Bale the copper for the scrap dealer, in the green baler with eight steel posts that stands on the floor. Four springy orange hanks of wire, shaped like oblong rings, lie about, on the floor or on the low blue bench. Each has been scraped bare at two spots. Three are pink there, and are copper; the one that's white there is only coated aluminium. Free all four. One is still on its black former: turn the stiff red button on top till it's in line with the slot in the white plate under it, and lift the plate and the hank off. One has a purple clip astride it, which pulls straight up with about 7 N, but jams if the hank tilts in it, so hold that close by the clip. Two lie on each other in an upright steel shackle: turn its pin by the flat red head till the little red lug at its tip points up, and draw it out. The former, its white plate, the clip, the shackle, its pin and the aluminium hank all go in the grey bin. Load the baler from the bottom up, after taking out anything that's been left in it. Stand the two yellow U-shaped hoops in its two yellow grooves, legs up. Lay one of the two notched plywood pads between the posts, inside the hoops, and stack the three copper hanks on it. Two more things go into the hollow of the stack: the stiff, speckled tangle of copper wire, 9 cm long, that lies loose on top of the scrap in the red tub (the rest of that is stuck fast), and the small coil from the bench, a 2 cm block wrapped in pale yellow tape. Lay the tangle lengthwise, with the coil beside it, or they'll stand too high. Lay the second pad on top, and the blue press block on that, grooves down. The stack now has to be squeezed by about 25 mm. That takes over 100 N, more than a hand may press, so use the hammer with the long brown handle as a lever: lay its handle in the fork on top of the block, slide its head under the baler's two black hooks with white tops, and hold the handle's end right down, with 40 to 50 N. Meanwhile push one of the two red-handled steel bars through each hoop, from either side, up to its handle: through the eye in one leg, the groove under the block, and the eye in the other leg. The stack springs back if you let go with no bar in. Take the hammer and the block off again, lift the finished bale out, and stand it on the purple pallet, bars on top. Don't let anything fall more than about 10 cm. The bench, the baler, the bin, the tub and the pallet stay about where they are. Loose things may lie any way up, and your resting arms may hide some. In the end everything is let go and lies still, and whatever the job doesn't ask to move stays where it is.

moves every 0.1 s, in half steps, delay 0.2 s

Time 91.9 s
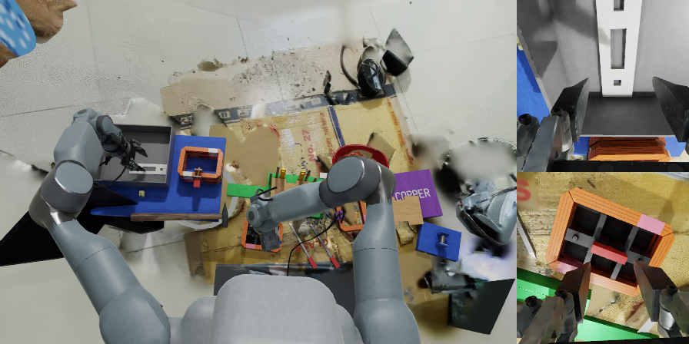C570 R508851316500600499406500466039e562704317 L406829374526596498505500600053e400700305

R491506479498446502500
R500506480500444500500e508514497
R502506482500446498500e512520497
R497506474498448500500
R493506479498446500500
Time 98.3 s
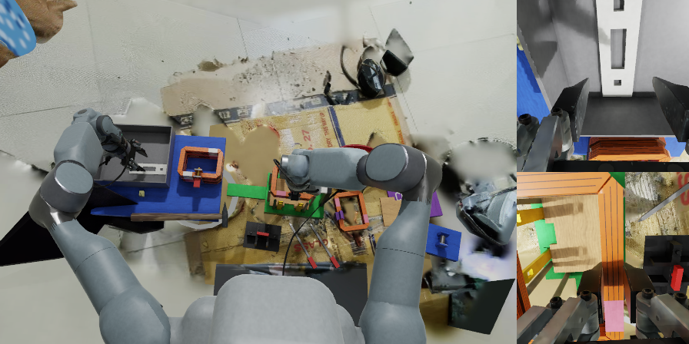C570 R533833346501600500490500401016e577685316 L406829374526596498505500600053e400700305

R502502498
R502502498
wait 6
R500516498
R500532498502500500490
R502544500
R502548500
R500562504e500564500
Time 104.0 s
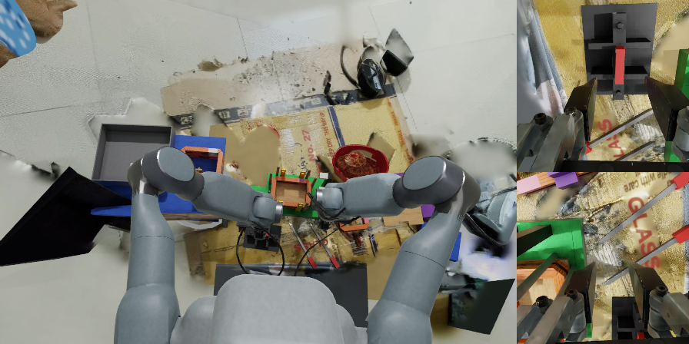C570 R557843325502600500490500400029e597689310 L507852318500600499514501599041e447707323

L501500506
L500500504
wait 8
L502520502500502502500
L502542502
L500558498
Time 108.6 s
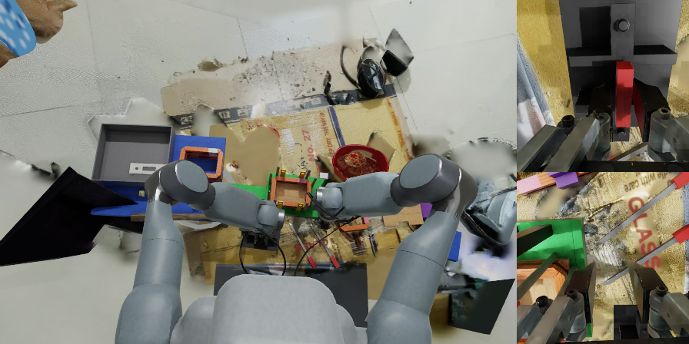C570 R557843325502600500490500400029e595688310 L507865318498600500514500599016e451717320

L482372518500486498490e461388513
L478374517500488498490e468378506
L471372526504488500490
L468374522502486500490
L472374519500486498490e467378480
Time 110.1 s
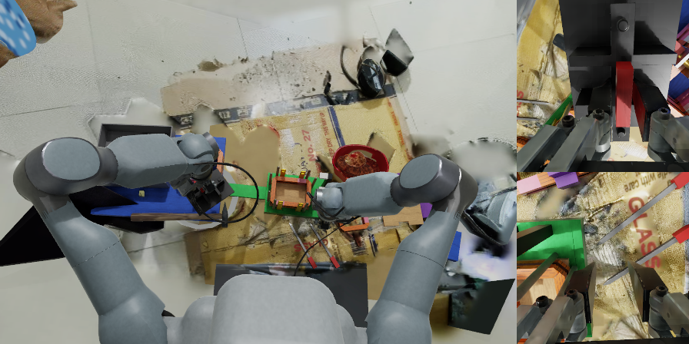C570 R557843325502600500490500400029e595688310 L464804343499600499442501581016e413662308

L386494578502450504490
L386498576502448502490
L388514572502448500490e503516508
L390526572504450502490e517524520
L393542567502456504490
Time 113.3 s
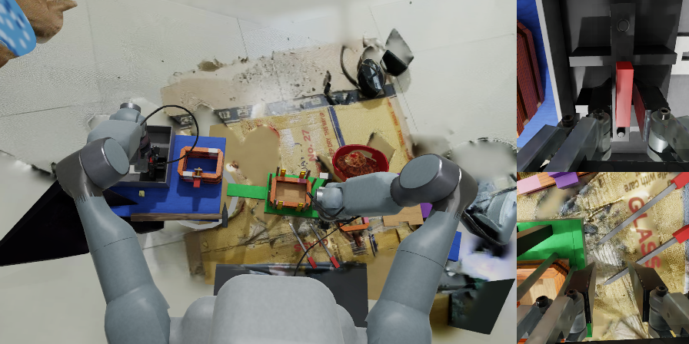C570 R557843325502600500490500400029e595688310 L411832375500600499400500504016e419687317

L498508502
Le513500505
Le511500505
hold
hold
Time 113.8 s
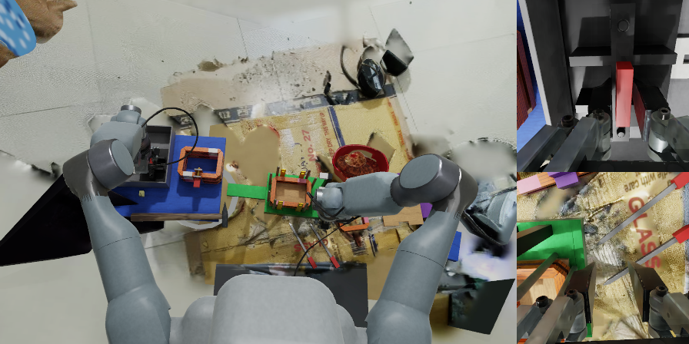C570 R557843325502600500490500400029e595688310 L410835375500600499400500504016e420690318

hold
R530500498 L500502498500502498515
R558500497 L500502498500502498515
R568500496 L498502498500500500513
R556500497 L496500498
R530500498 L496482498e515480504
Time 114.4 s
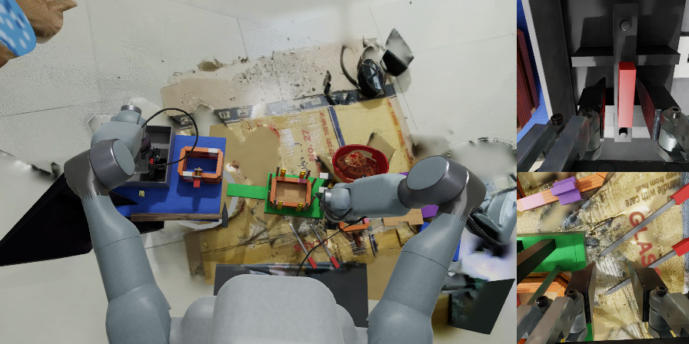C570 R564843324502600500490500400029e598686309 L411835376501600499400501505027e421689318

R510500501 L496464498e515462504
L494440501
L496428497
L486428463508498501506
L474434431518498500506
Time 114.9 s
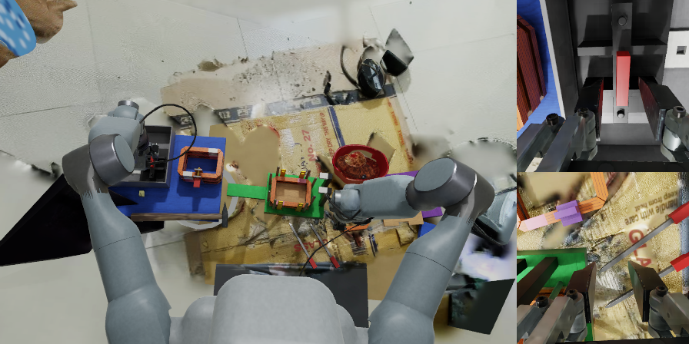C570 R570843324502600500490500400029e601685307 L411828376501600500400501505030e423683318

L470466383524496497505
L472494364528496499500
L479526356524496497500e375488398
L483544371522498495500e375526400
L496550418515498494500
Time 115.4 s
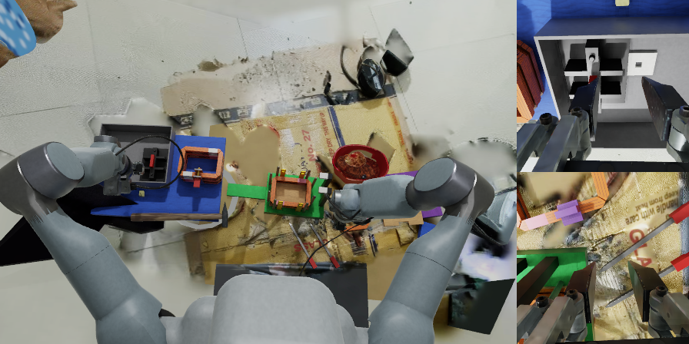C570 R570843324502600500490500400029e601685307 L402816358499597524400498503036e406661302

L502546453506498497500
L500526482e476528485
L499510490e480514482
hold
hold
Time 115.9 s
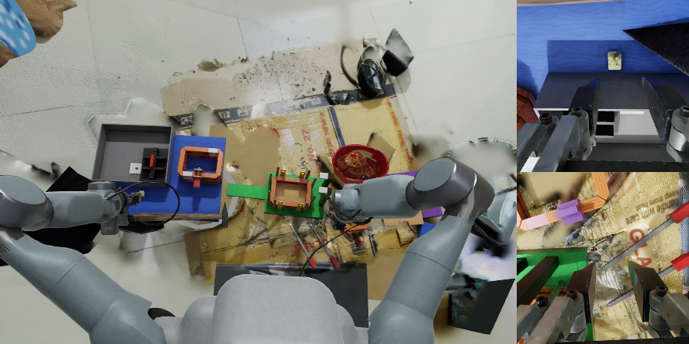C570 R570843324502600500490500400029e601685307 L400825343500594533400500502036e389668290

hold
hold
L501520506
L504540514
L502554516
L502558520e503558522
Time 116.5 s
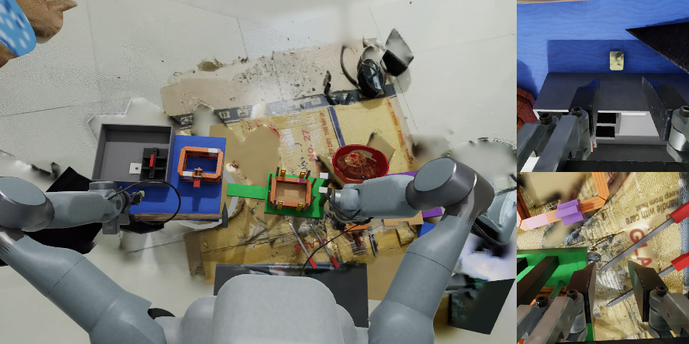C570 R570843324502600500490500400029e601685307 L400828344501594533400500501036e389671291

L500552518e502552518
L496546515
L497530510
L499520508
L501514506
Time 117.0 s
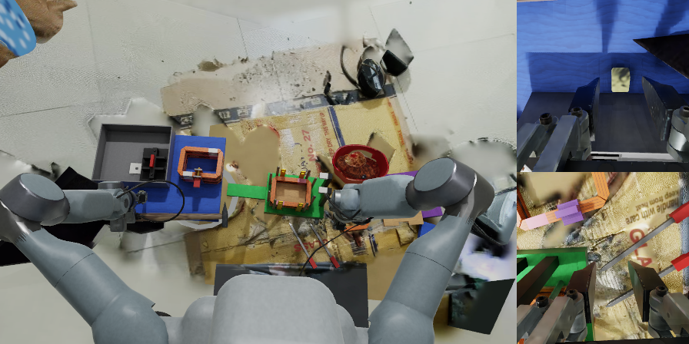C570 R570843324502600500490500400029e601685307 L400840348500594533400500501036e390682296

L503512506
L500508502500500500464
L500504502500500500464
L502502500500500500476
L502500500500500500486
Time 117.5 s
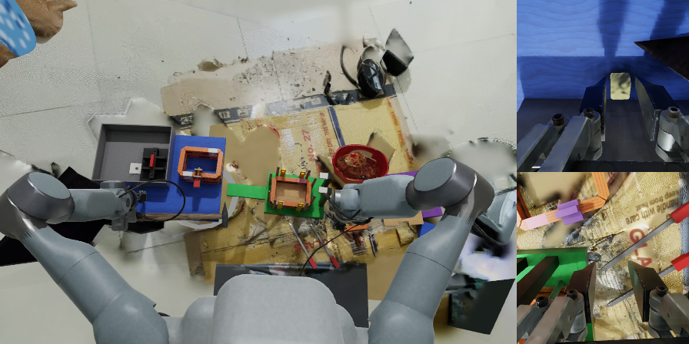C570 R570843324502600500490500400029e601685307 L400843349500594533400500501020e392685298

L502500500500500500486
L502500500500500500486
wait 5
L500488498
L500476498
L500466498
L500460498
L529452490502512502490
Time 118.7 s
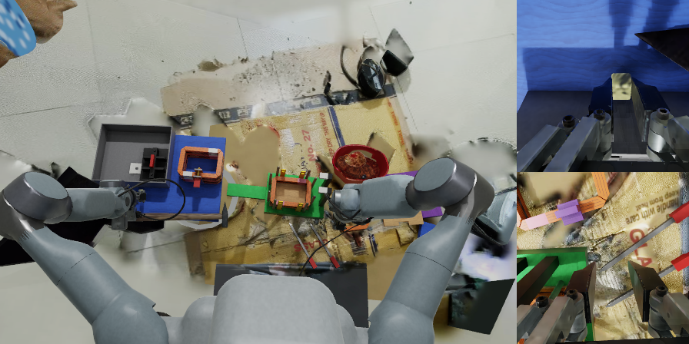C570 R570843324502600500490500400029e601685307 L400840350500594533400500501015e391682297

L556446481505524505490
L599472466503536508490
L622498461505544507490
L634510458503550508490e544510545
L630510460503550510490e552514548
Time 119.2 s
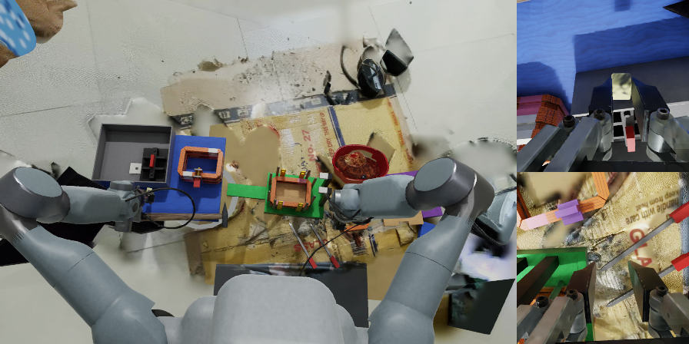C570 R570843324502600500490500400029e601685307 L414829347502593537403493521015e394673297

L636504476505550509490
L634504478505550509490
L633504482505550509490
L631504480505550511490
L631502486505552511490
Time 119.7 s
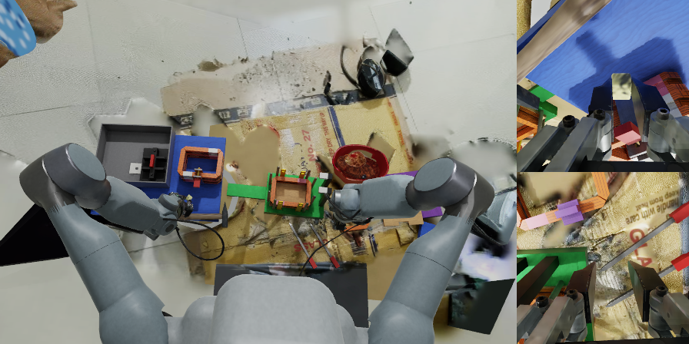C570 R570843324502600500490500400029e601685307 L448830342511591540423482562015e412675311

L632502490505552511490
L630502507507550511490
L629502515507550511490e567516518
L626502527507550511490e550518512
L627500533507548509490
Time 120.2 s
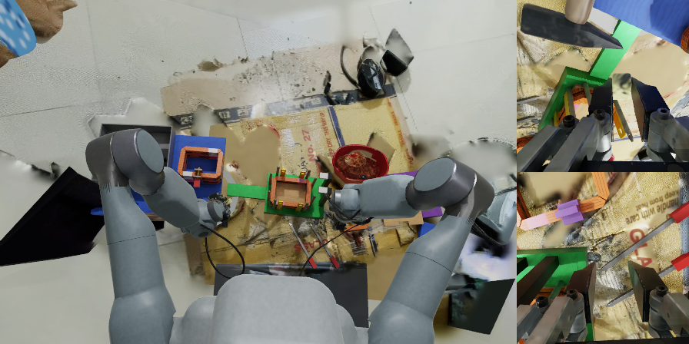C570 R570843324502600500490500400029e601685307 L478831340518591538458472586015e436677321

L630500539507550509490
L626502539507550511490e559520505
L621516548509548511490e547542504
L618532546509544509490
L608556545509540509490
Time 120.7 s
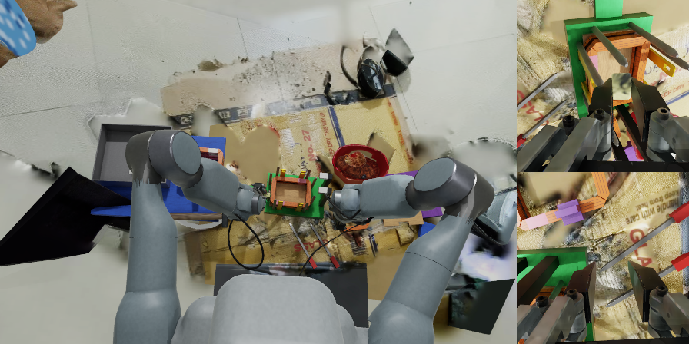C570 R570843324502600500490500400029e601685307 L511831347525591533507465593015e454680324

L597572551507536507490e504626500
L580586549505530505490e491648489
L571588552505524505490
L549570540502514504490
L536550530502508502490
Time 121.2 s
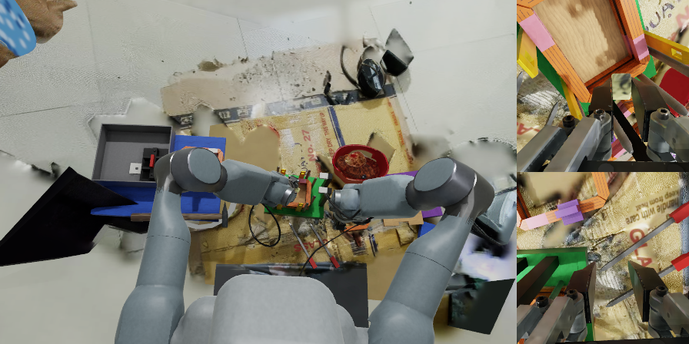C570 R570843324502600500490500400029e601685307 L541848357530591527548461579015e461707323

L516524518
L503510506
L497502504
L496502502
L496502502
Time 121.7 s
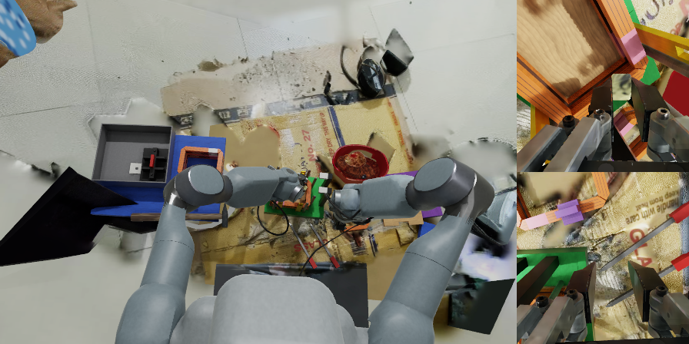C570 R570843324502600500490500400029e601685307 L547856362531591526553461575015e462724318

hold
hold
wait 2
L498514500
L498526498
L496534497500500498490
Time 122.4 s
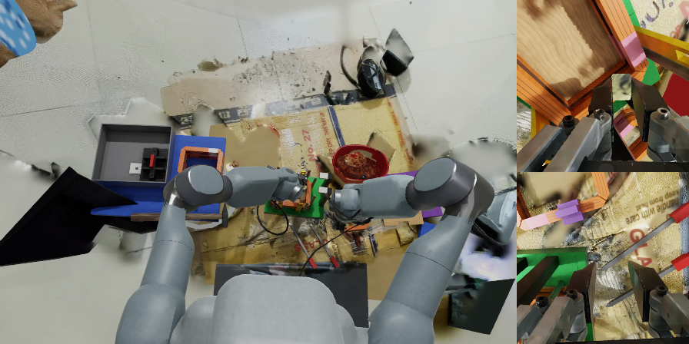C570 R570843324502600500490500400029e601685307 L547857362531592526553461575015e462725318

L498532500
L496526502
L498520500
L500518500
L500516502
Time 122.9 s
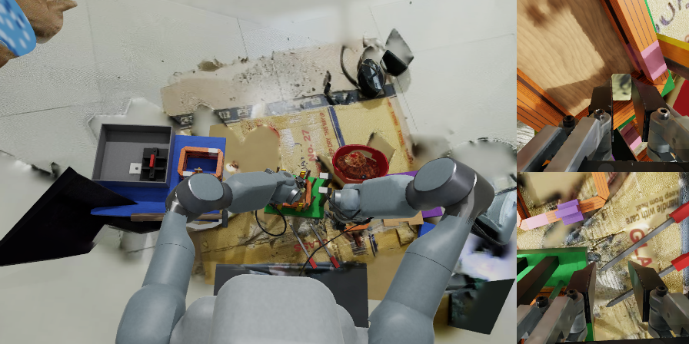C570 R570843324502600500490500400029e601685307 L546864362531591526554460574015e462733314

L500510500
hold
hold
hold
R513496507502514502540 L502498500502500500516
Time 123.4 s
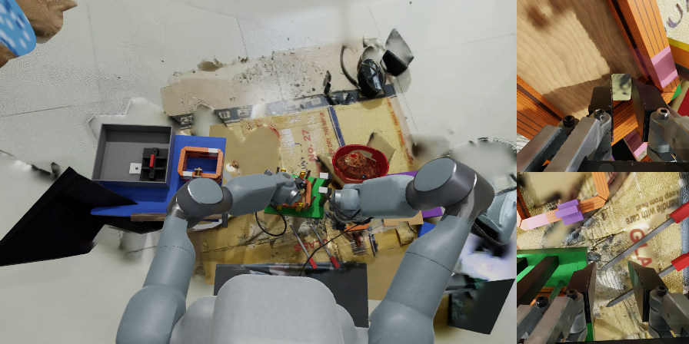C570 R570843324502600500490500400029e602685307 L546867362531591526553460575015e462736312

R524492513504528503540 L500498500502500500516
R541486521507544505532 L502500498500500500513
R544482527507552507514
R550480530507554505505 L500482500
R548480532507554505500 L502464498
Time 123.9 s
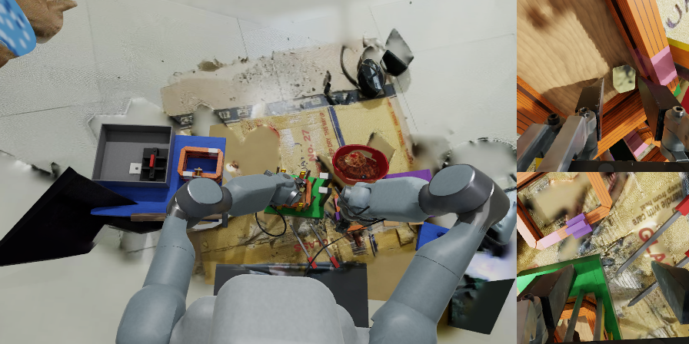C570 R575841327499600503467502406070e609685302 L546867362531591527553460575029e461735313

R544482533507554507500 L504438502e490436533
R542484531507556507500 L506424497e490420537
R540488531507556507500 L481410494
R536492532507554507500 L459406481
R534492534507554507500 L434414472
